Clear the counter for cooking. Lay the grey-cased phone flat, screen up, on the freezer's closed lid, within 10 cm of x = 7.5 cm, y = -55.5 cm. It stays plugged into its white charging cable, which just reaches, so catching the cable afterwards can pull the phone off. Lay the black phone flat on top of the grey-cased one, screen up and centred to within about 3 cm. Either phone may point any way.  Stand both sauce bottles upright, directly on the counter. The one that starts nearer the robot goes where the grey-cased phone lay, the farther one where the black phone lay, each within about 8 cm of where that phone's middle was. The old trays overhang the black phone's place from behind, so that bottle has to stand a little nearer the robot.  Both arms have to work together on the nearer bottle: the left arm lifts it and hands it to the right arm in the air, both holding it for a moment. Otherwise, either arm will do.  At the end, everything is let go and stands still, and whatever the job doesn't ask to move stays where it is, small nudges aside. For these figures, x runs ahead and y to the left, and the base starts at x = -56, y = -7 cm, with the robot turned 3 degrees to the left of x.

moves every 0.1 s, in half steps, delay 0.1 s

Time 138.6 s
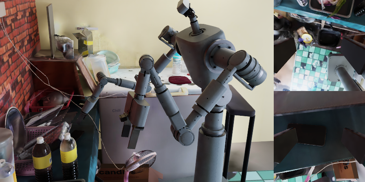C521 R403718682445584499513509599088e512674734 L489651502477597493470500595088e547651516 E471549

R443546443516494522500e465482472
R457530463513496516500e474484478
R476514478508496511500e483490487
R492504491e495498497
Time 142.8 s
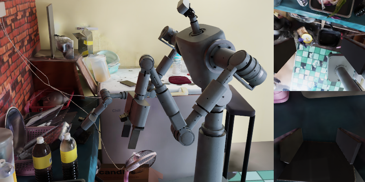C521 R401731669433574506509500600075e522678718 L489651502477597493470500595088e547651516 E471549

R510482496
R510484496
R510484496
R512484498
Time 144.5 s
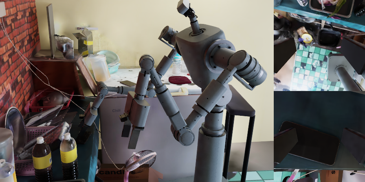C521 R407728671450587499482491598088e519677716 L489651502477597493470500595088e547651516 E471549

R509492494500472486500e483492495
R507492493498476488500e485492497
R505492493499482492500e489494496
R503494495499490496500e493496497
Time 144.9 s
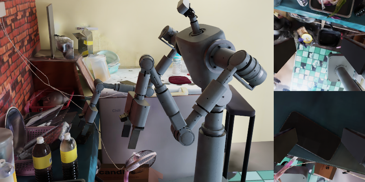C521 R409727670460591490462494592088e516675715 L489651502477597493470500595088e547651516 E471549

Re498500500
hold
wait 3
R500502500500496500500e498500502
R500504502502490498500e494498503
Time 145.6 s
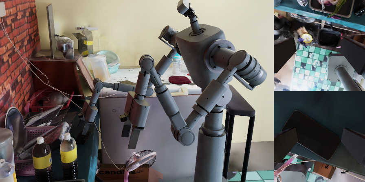C521 R410726669462592488459495591088e515674715 L489651502477597493470500595088e547651516 E471549

R503506504505482495500e488494502
R504508501507474495500e485492505
R504508501507468493500e481490507
R505508503505462493500e477488508
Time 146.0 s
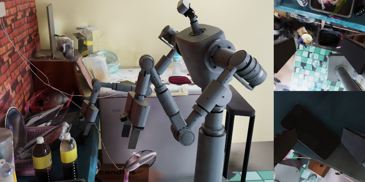C521 R411728670468594486444493582088e513673716 L489651502477597493470500595088e547651516 E471549

R507506503505458491500e475488510
R507504505503454491500e473486509
R505502503501454494500e475486510
R507500503501456494500e475486510
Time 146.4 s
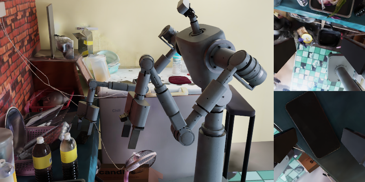C521 R412729670480596480419495558088e507670718 L489651502477597493470500595088e547651516 E471549

R506496501497456496500e475486510
R504494501495460497500e479488510
R505494503498466498500e481488507
R504494501496472499500e485490507
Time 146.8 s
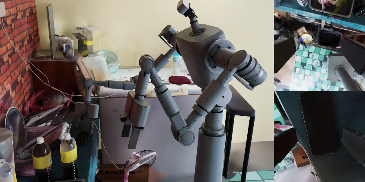C521 R414729671491596474404499529088e502667720 L489651502477597493470500595088e547651516 E471549

R504496499496478499500e489492504
R500496500498488500500e492496503
Re498498500
hold
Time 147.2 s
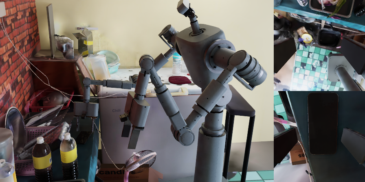C521 R414728671495595471401500516088e500666721 L489651502477597493470500595088e547651516 E471549

hold
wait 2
R500504498
R497508494
R497508494
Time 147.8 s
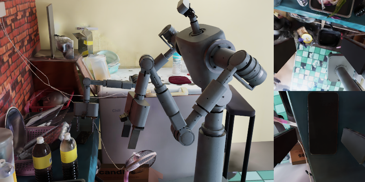C521 R414729671495595470401500516088e500666721 L489651502477597493470500595088e547651516 E471549

R497508494
R497508494
R497506496
R498504498
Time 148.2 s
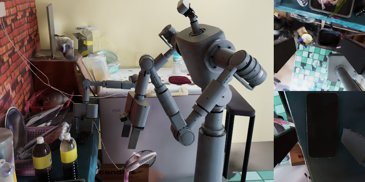C521 R413730669495595470401500516088e500665720 L489651502477597493470500595088e547651516 E471549

R497504496e501498484
R497504496e501498482
R499504496
R497504496
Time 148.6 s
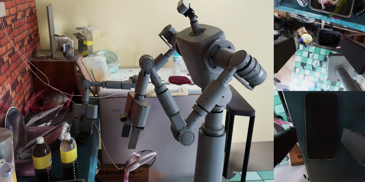C521 R413731669495595470401500516088e500665718 L489651502477597493470500595088e547651516 E471549

R499504496
R500502498
R498504498
R498504498
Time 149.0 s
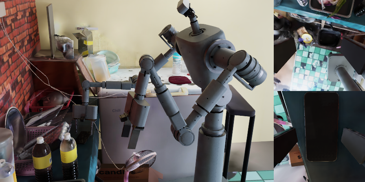C521 R413732668495595470401500516088e500665717 L489651502477597493470500595088e547651516 E471549

R500504498
R499504496e502498486
R497504496e501496484
R499502494
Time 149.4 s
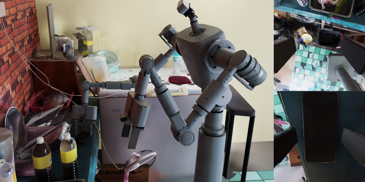C521 R412733668495595470401500516088e500665716 L489651502477597493470500595088e547651516 E471549

R500502498
hold
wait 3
R498504500
R496508503
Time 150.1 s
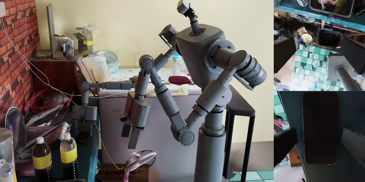C521 R412733668495595470401500516088e500664715 L489651502477597493470500595088e547651516 E471549

R498510502
R500510500
R500508500
R502508500
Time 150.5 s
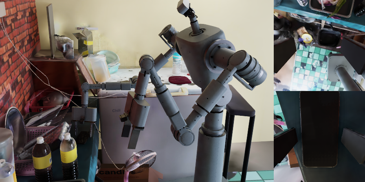C521 R412735668495595470401500516088e499664715 L489651502477597493470500595088e547651516 E471549

R500506500500498500492
R500502500500498500492
R502500500500500500484
R500500500500500500484
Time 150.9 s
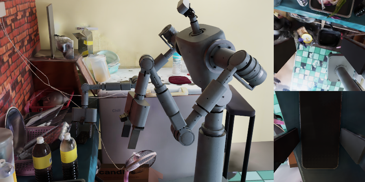C521 R412736668495595470401500515077e499664715 L489651502477597493470500595088e547651516 E471549

R500500498500500500488
R500500498500500500492
R500500500500500500492
R501488504500500500492
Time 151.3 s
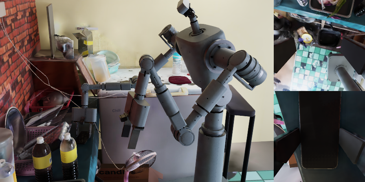C521 R412736668495595470401500515074e499664715 L489651502477597493470500595088e547651516 E471549

R501478508
R499474508
R499472508e503500491
R501482504e502500489
